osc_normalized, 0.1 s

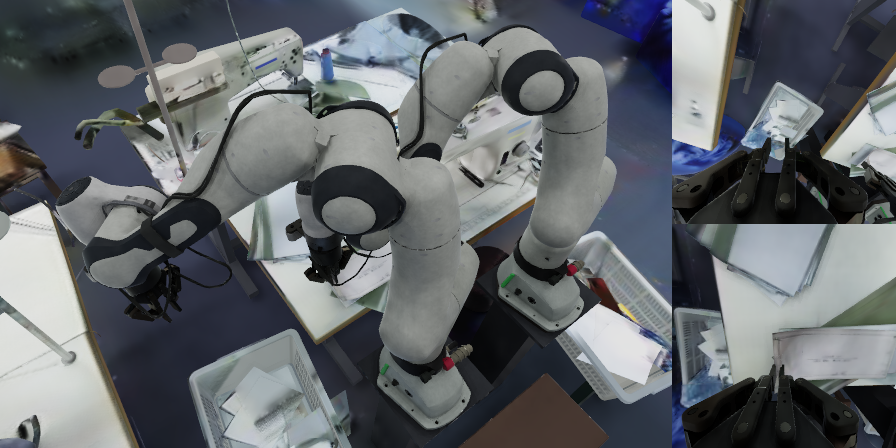R 269 234 64, -11 -6 -99, 1 -100 6, 8. L 342 603 192, -23 -10 -97, 40 -92 0, 25. Camera -240 572 1121, 49 -34 -80, -57 -82 -1

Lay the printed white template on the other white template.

[-0.003, -0.025, -0.014, 0.000, 0.000, 0.000, 0.99, 0.000, 0.000, 0.000, 0.000, 0.000, 0.000, 0.41]
